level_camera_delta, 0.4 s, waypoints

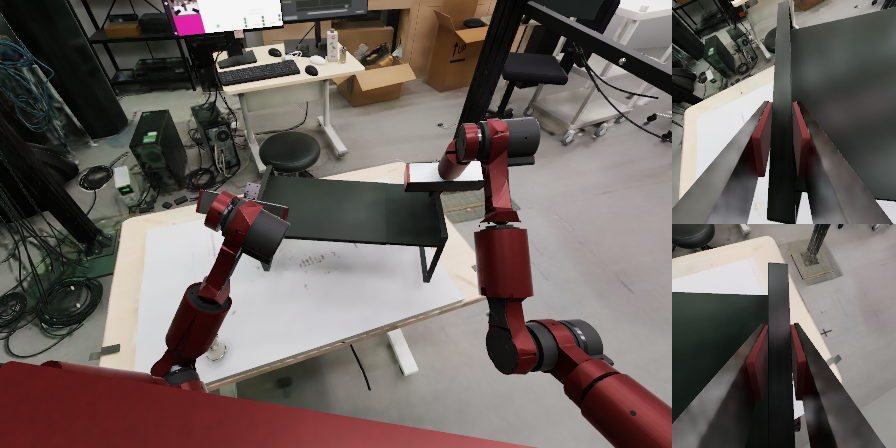R 242 521 581, 13 83 54, 99 -11 -8, 15. L -185 520 516, -9 70 71, 98 21 -8, 15. Base. Head 8 48. Camera 737, 0 74 67, 100 0 0

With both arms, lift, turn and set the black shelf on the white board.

R505501417499552500485 L520503611499552499485
